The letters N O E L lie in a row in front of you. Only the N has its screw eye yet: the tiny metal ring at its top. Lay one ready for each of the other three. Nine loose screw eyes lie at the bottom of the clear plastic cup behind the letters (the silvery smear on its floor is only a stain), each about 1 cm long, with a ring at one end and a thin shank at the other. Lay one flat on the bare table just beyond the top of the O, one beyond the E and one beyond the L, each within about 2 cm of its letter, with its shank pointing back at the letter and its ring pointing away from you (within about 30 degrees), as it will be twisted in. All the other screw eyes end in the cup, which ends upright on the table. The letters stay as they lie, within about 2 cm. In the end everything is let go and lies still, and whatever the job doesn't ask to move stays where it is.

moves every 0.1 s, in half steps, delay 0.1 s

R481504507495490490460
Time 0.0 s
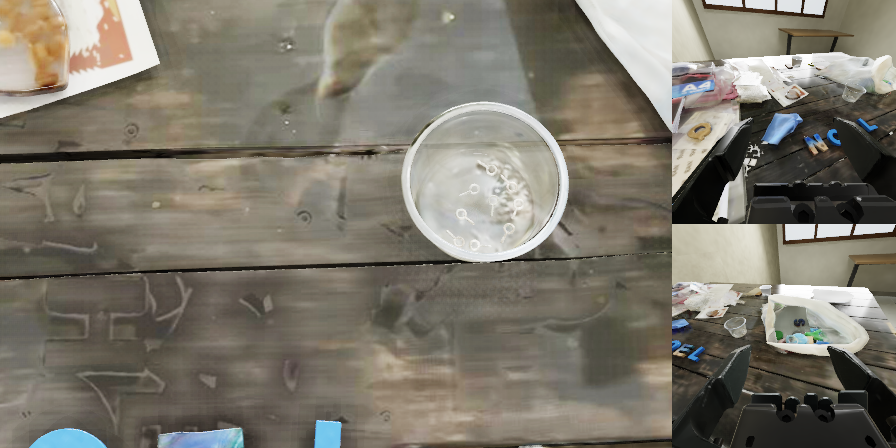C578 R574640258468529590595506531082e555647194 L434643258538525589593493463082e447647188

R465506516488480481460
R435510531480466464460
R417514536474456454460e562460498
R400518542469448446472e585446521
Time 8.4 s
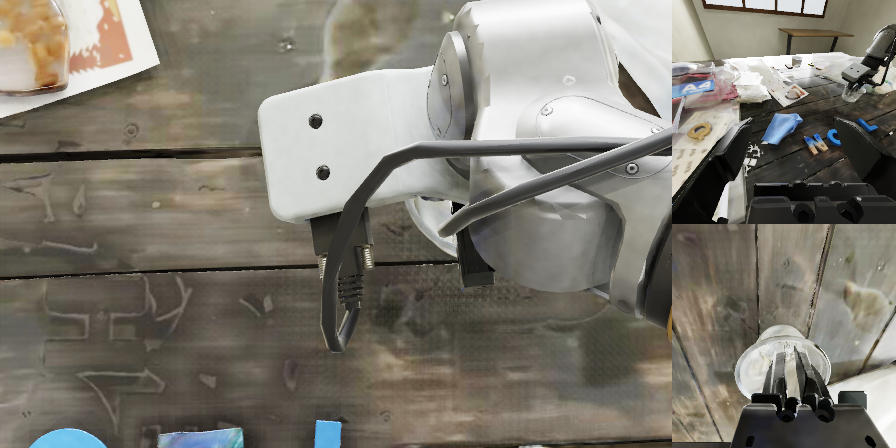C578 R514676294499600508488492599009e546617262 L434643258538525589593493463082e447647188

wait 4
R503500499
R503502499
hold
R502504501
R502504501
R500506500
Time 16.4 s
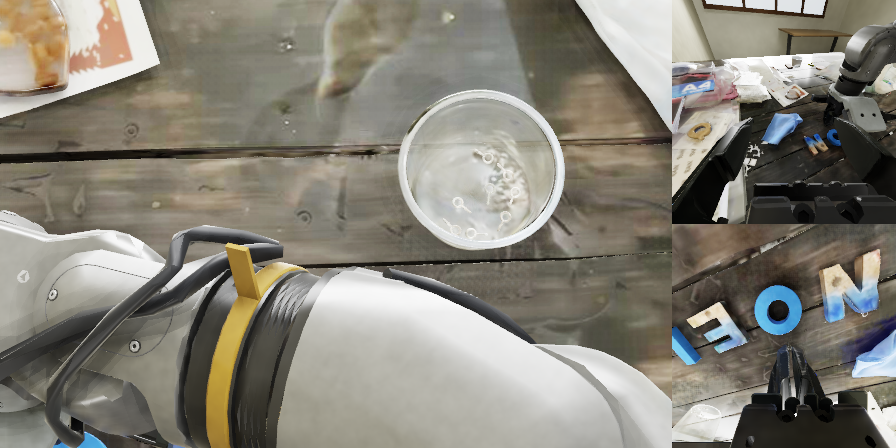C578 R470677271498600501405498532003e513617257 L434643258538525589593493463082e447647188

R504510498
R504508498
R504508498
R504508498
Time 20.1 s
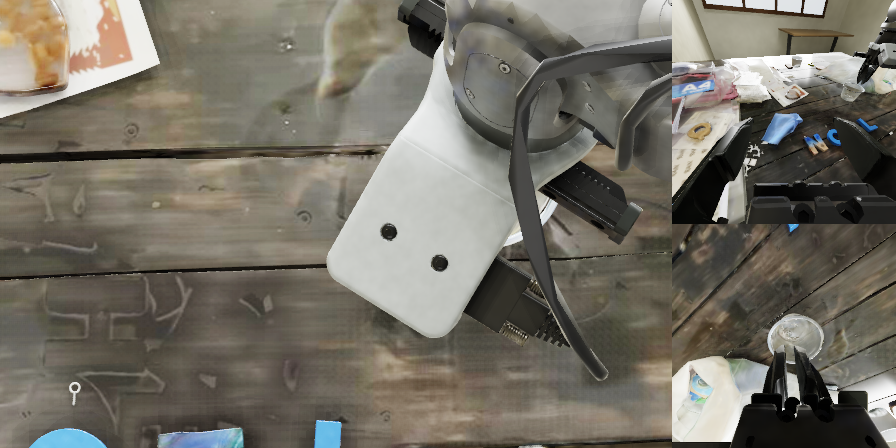C578 R516662291499600500417499556009e550604262 L434643258538525589593493463082e447647188

R501496505
R501496505
R499496502
R499496502
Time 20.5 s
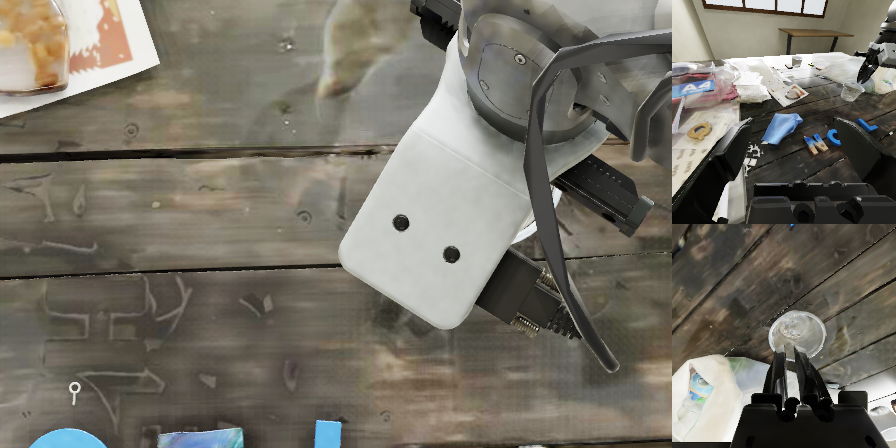C578 R516662291499600500418499557009e551604262 L434643258538525589593493463082e447647188

R501496503
R501496503
R501496503
R501496503
R501496503
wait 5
R495516504
R492534509
R493554508
R499564506
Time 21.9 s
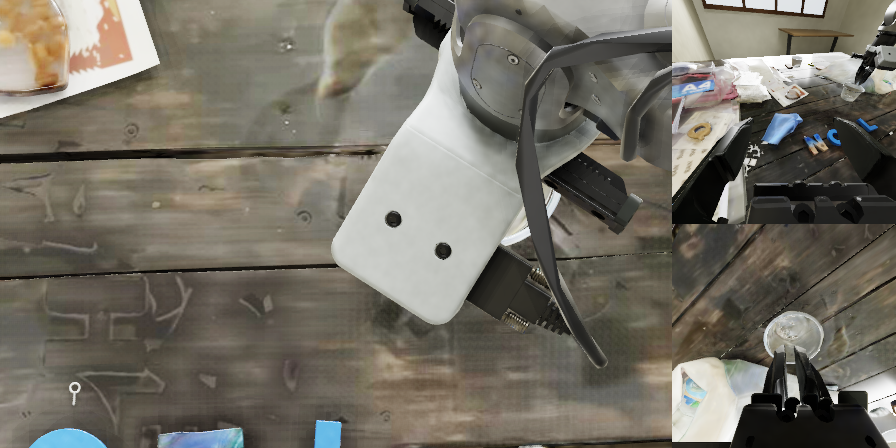C578 R515665292498600501418498557009e550606262 L434643258538525589593493463082e447647188

R505554503
R503544502
R504530500
R501526498
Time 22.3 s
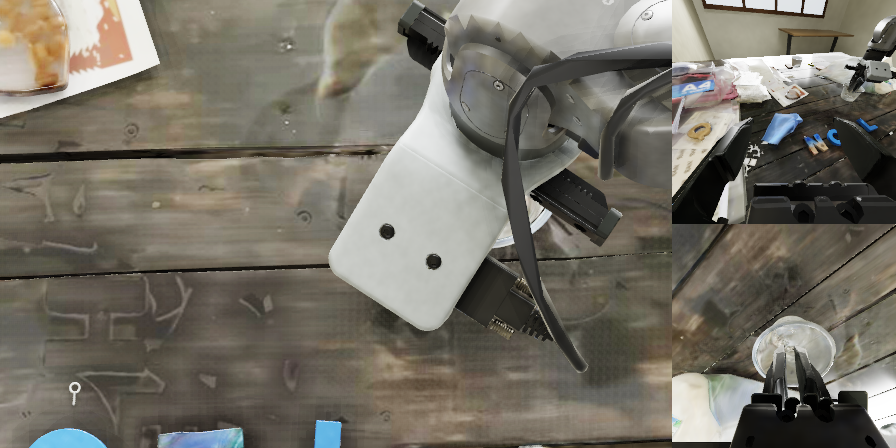C578 R515673293498600501418498557009e548611263 L434643258538525589593493463082e447647188

R504518498
R502516497
R502512497
R502510497
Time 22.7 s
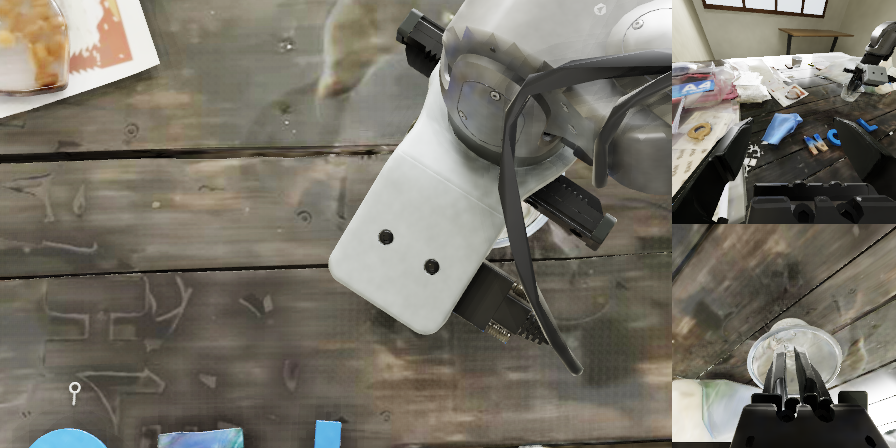C578 R515675293498600501418498558009e547612263 L434643258538525589593493463082e447647188

R502508497
R502508497
R500506496
R501506494
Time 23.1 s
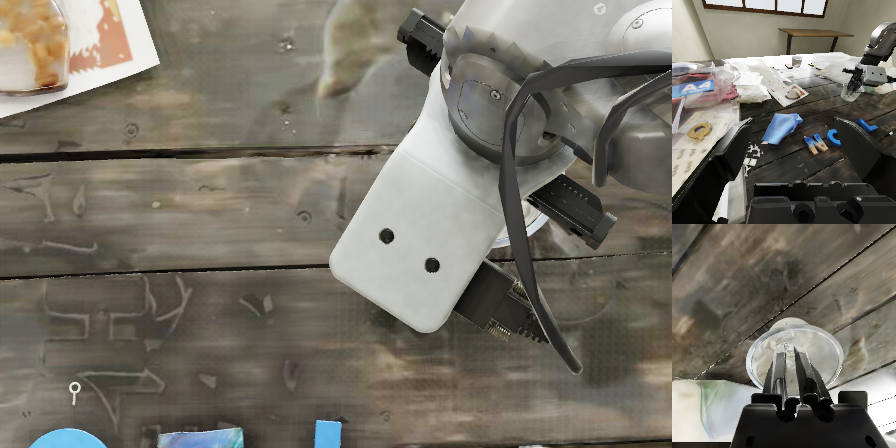C578 R515675293498600501418498558009e547612263 L434643258538525589593493463082e447647188

R501506494
R501506494
R502506497
R502506497
R502506497
R503506495
R503506495
R502506497
R502504497
R502504497
R502504497
R502504497
R502504497
R502504497
R502504497
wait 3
